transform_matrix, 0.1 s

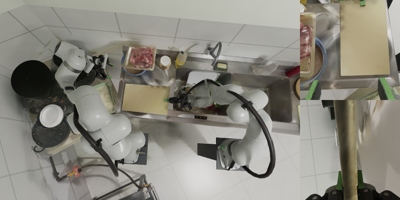R 337 122 55, -1 99 -17, -2 -17 -99, 20. L 429 499 376, -3 -63 -78, -100 4 1, 80. Camera 17 229 1473, 22 1 -98, 6 -100 0
right matrix: 1.000 -0.019 -0.008 0.337 0.004 -0.171 0.985 0.122 -0.020 -0.985 -0.171 0.055; gripper: 0.020
left matrix: -0.027 -0.999 -0.032 0.429 -0.777 0.041 -0.628 0.499 0.629 0.008 -0.778 0.376; gripper: 0.080

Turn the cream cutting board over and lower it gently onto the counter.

right matrix: 1.000 -0.012 -0.003 0.338 0.001 -0.162 0.987 0.125 -0.012 -0.987 -0.162 0.062; gripper: 0.000
left matrix: -0.027 -0.999 -0.032 0.429 -0.777 0.041 -0.629 0.499 0.630 0.008 -0.777 0.375
